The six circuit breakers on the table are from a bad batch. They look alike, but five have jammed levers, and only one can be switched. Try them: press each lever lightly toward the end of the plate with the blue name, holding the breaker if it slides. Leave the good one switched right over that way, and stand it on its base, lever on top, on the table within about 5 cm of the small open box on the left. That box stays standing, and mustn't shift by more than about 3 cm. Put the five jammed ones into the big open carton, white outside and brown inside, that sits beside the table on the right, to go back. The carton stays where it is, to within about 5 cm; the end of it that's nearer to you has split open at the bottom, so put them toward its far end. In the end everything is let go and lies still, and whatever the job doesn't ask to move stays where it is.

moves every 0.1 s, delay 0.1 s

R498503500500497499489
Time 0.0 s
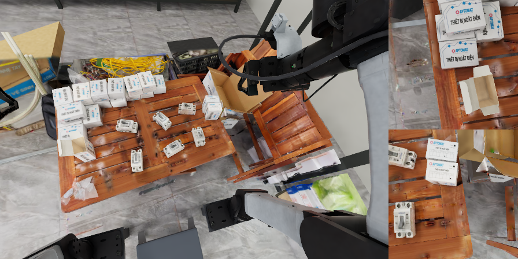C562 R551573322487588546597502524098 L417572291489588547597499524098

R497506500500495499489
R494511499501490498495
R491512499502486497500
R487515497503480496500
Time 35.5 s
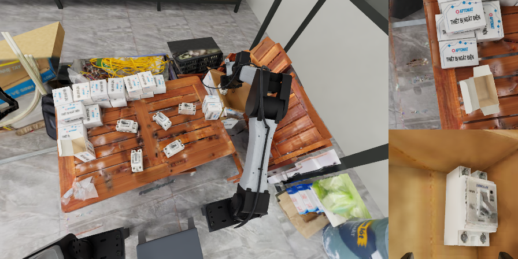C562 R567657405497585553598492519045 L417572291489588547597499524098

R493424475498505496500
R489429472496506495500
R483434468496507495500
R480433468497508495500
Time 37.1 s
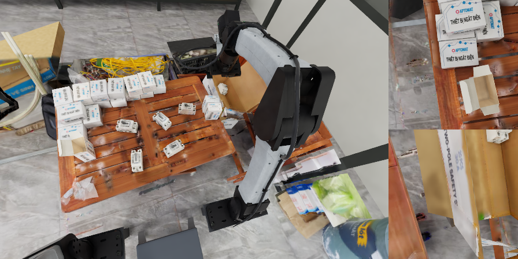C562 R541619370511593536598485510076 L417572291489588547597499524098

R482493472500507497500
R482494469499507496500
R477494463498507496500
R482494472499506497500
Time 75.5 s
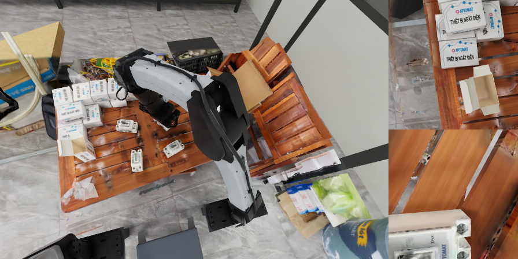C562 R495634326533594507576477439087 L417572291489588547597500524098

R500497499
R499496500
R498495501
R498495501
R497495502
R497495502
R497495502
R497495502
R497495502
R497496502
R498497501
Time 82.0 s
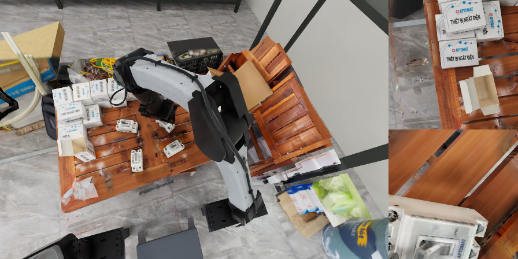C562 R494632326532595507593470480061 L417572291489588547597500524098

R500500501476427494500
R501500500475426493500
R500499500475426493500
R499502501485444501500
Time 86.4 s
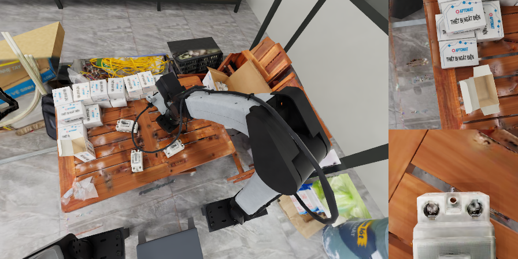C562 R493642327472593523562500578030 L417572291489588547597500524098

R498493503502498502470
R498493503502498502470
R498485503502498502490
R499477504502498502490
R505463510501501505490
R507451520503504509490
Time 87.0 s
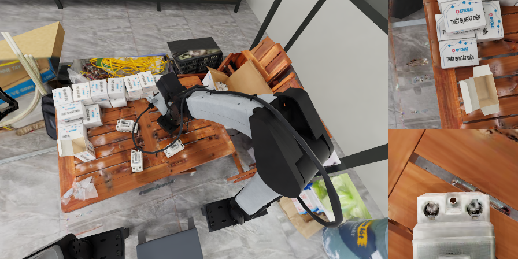C562 R496640325474594520563501578030 L417572291489588547597500524098

R511436531504507513490
R514428533504508515490
R521432538504509516490
R527438542504509517490
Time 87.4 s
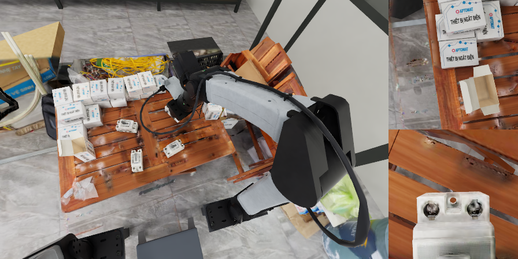C562 R504623334467591525572507569030 L417572291489588547597500524098

R527456539503507515490
R525469535503505513490
R521478531502503512490
R513485524501500509490
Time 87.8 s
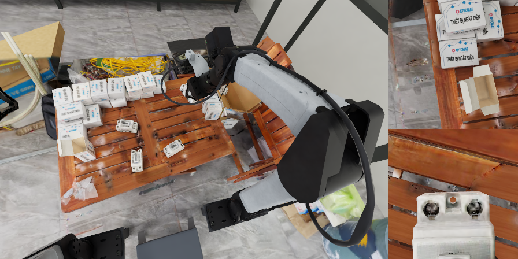C562 R516612346460586532579515560030 L417572291489588547597500524098

R514493526500500509490
R517498528500501509490
R524499533500503510490
R517497527501502508490
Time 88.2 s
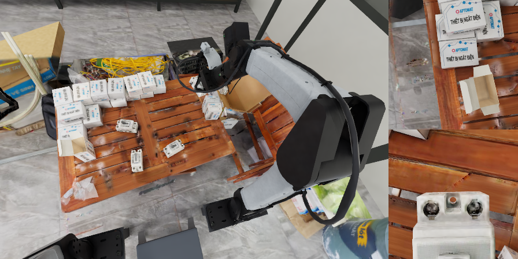C562 R524613353456584532581521554030 L417572291489588547597500524098

R516495528502501509490
R517495531503502510490
R524497537503503510490
R518498529502502508490
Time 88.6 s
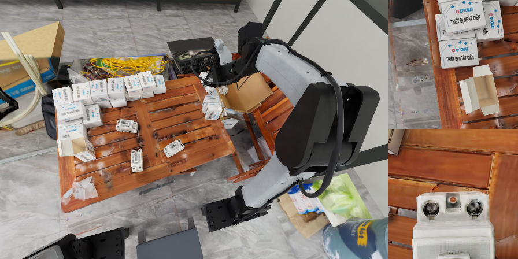C562 R533614361453581535583527549030 L417572291489588547597500524098

R517497529502502508490
R519496531503502509490
R525497536503504510490
R520498528502503509490
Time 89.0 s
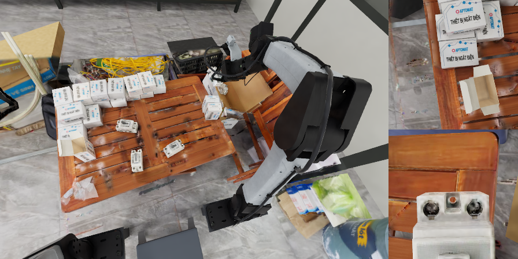C562 R541615370450577539584532543030 L417572291489588547597500524098

R519500528501502509490
R519499531502503510490
R525501535502504511490
R520502526501503509490
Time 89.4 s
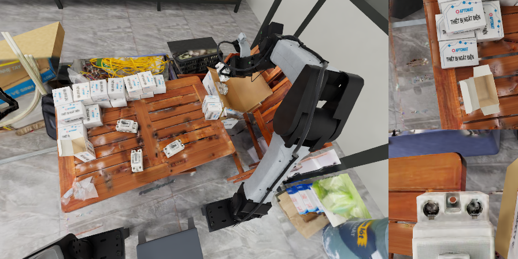C562 R549616378448574542584537539030 L417572291489588547597500524098

R517507526501503509490
R516510528500504509490
R519515533500505510490
R516513527500504509490
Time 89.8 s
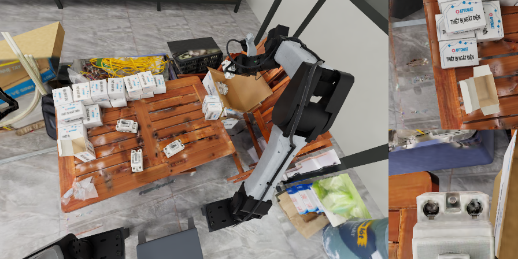C562 R556621386446571545584542535030 L417572291489588547597500524098

R512518524501502507490
R509521526502500505490
R508528528502499504490
R507524521501499504490
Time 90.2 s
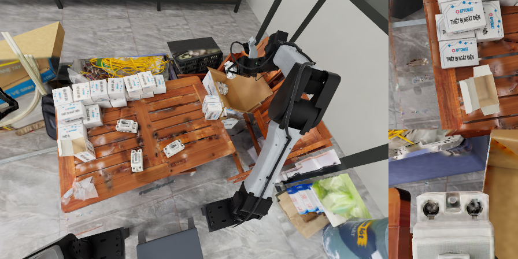C562 R560628393445570546583545532030 L417572291489588547597500524098

R505528518502499503490
R503529519503499503490
R501534521503499503490
R500529515501499503490
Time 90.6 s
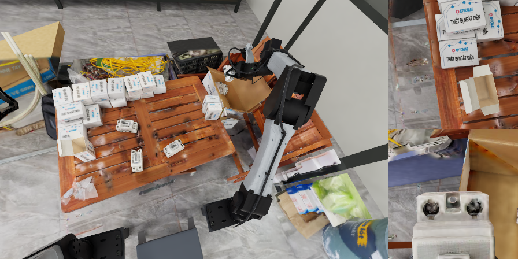C562 R562639398445569546583545532030 L417572291489588547597500524098

R497531514500499503490
R494531517502499503490
R492536519503499503490
R492531512500499503490
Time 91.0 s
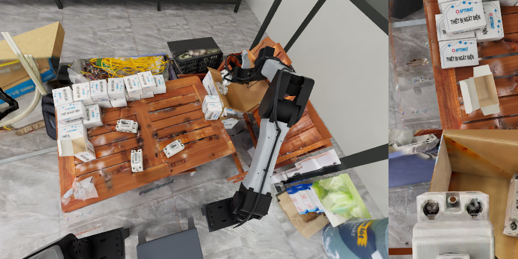C562 R563650402445569548584544532030 L417572291489588547597500524098

R486533510499499503490
R482529512501498503490
R479527513501498503490
R479527510500498503490
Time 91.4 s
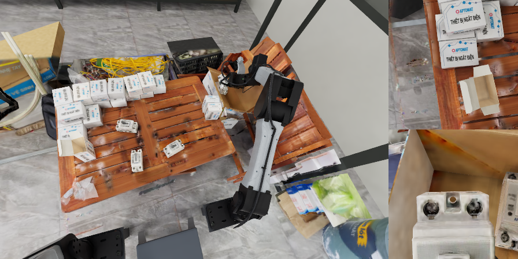C562 R561660404444568547583546532030 L417572291489588547597500524098

R484521508
R487517507
R488513508
R488512508
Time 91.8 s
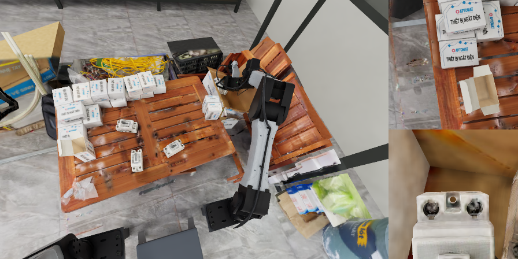C562 R558665405443568546582547532030 L417572291489588547597500524098

R488512507
R488513506
R489512506
R489512506
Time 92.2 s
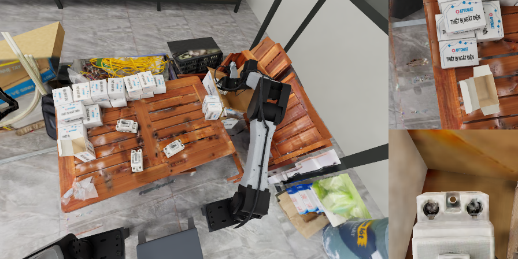C562 R556668406443568546582547532030 L417572291489588547597500524098

R490511506
R491508505
R492506504
R492505504
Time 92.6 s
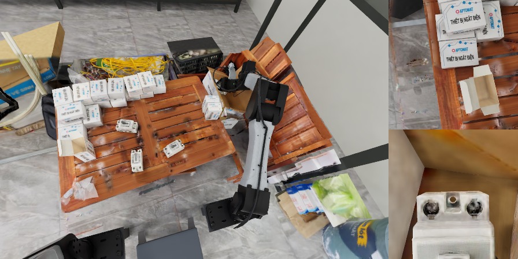C562 R556669406443568546582547532030 L417572291489588547597500524098

R492505504
R492505504
R492505503
R492505503
R492505503
R493505503
R492505503
R493505503
R492505503
R492505503
R493505503
R493505503
R493505503
R493505503
R493505503
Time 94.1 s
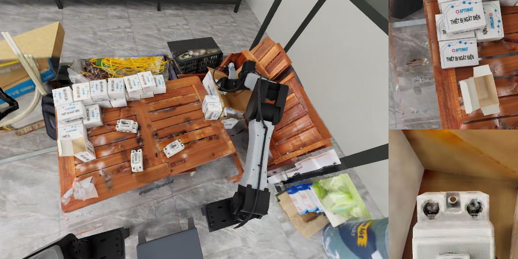C562 R555670406443568547582547532030 L417572291489588547597500524098

R493504503
R494503502
R497500501
R499498501
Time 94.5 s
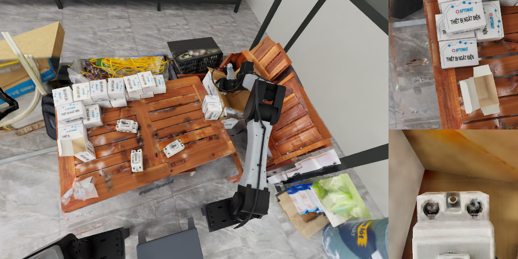C562 R554671407443568546582547533030 L417572291489588547597500524098

R499498501
R499498501
R499498501
R499498501501500501516
R499498501501500501516
R499499500500500501514
R499500498
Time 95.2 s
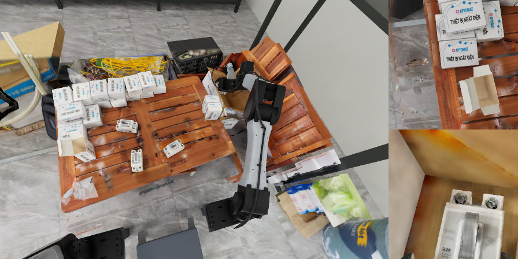C562 R554671408443567547582546533045 L417572291489588547597500524098

R499500498
R499500498
R502493497
R506486495
R513472493
R519457491
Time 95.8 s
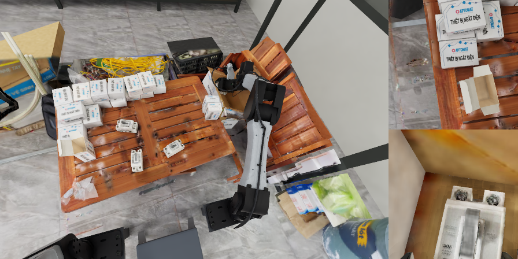C562 R554671406442568545582548531045 L417572291489588547597500524098

R524434489503499498500
R528416489506498495500
R522430495507498495500
R515432491508497492500
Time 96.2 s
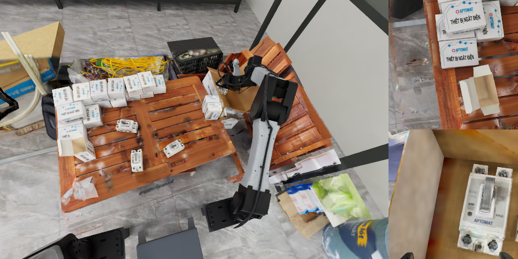C562 R559654402443569544582548531045 L417572291489588547597500524098

R509437479503496489500
R505433469501495486500
R503424469505495483500
R495429461506495482500
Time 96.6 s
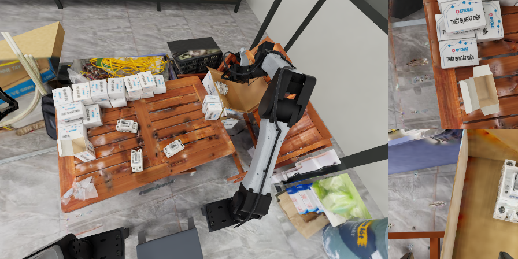C562 R560636394448575541585542533045 L417572291489588547597500524098

R486442452504494481500
R480464450502494483540
R481480453501495485540
R485490456500497486521
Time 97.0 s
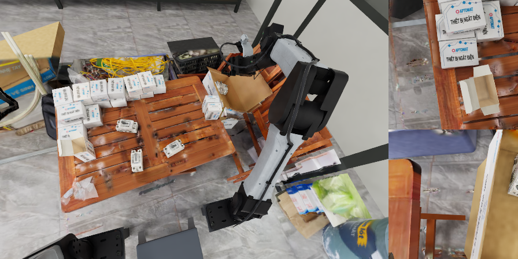C562 R552621380456580541587528540084 L417572291489588547597500524098

R492494468500498489500
R491493468501498489500
R488493466501498489500
R484493458501498489500
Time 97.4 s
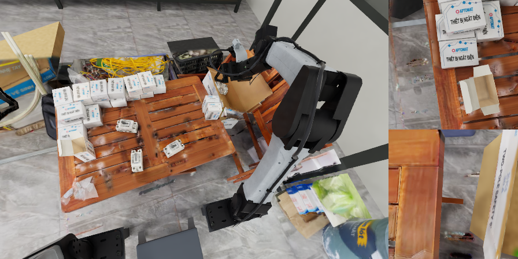C562 R547621370462585538588521542087 L417572291489588547597500524098

R489492469502499491500
R490493468501500491500
R490496465500501490500
R485497458500500489500
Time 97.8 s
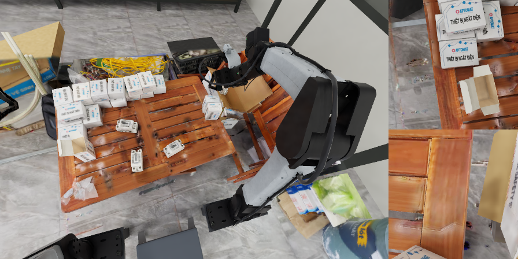C562 R540620360467587537588514545087 L417572291489588547597500524098

R490495468501501491500
R492495469501501491500
R491497466500502490500
R487498460500501489500
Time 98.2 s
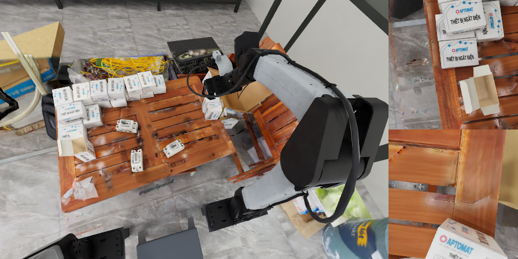C562 R534619350473589536587507548087 L417572291489588547597500524098

R492497468501501491500
R494498467500502491500
R493501464499502489500
R489501458499502489500
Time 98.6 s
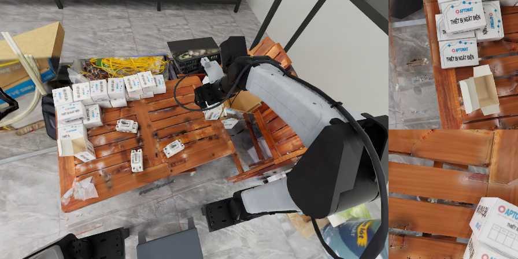C562 R526618339478591535586501551087 L417572291489588547597500524098

R495500468501503491500
R497500469501504490500
R496501466501503489500
R491502460500502489500
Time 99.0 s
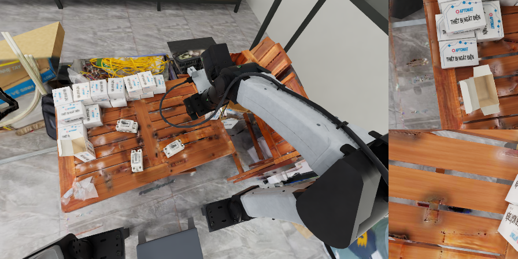C562 R519617329483593533584496554087 L417572291489588547597500524098

R497500470501503491500
R498502471502504491500
R496504468502504490500
R493506462502503489500
